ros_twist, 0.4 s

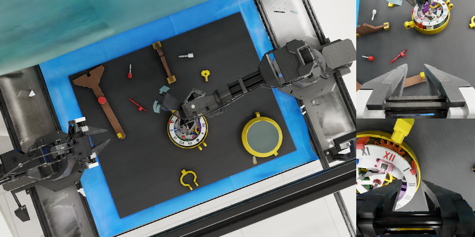R -9 -43 65, 4 -8 -100, 75 -66 8, 27. L 6 246 212, 2 -79 -61, -98 10 -16, 25. Camera -108 43 1361, 7 -2 -100, -35 -94 0

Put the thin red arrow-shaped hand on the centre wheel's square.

right_twist: {linear: {x: -0.001, y: -0.046, z: 0.126}, angular: {x: 0.30, y: 0.00, z: 0.20}}
right_gripper: {position: 0.028}
left_twist: {linear: {x: 0.027, y: -0.051, z: -0.022}, angular: {x: 0.45, y: -1.03, z: -0.86}}
left_gripper: {position: 0.024}
